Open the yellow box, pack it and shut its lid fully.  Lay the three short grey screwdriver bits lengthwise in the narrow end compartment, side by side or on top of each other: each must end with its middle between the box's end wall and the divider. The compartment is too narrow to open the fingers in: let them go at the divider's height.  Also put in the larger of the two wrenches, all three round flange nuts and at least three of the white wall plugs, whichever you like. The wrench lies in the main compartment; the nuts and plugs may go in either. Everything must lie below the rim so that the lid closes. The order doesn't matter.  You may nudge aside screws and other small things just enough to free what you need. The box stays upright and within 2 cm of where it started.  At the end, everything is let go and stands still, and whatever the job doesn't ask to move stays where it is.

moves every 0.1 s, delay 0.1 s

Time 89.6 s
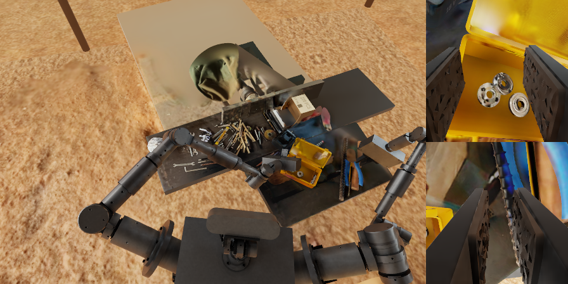C558 R665777395477596513583527451012e656761319 L586788407550567555587461469035e466694375

L364514570502480514500e434484533
L358511557502480514500e430485528
L357509543501481513500e429486521
L364507528500482513500e432487514
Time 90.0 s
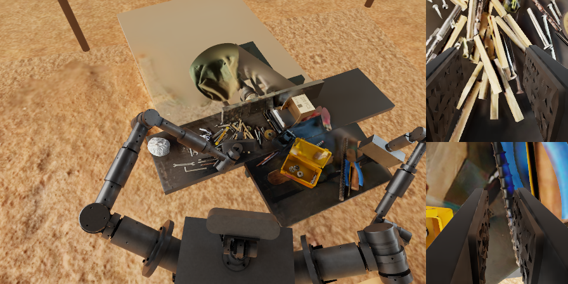C558 R665777395477596513583527451012e656761319 L529793435518572567598481494035e440687388

L381503514500484511500e442489507
L399502504499487510500e449491503
L425501499499491508500e462493500
L457500499499495504500e477496499
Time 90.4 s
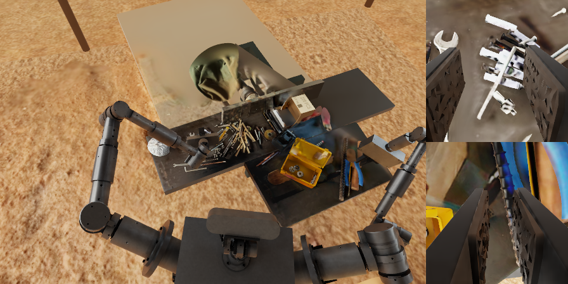C558 R665777395477596513583527451012e656761319 L481795441490573568599497517035e416683392

L484500499e491498500
L496500500
hold
hold
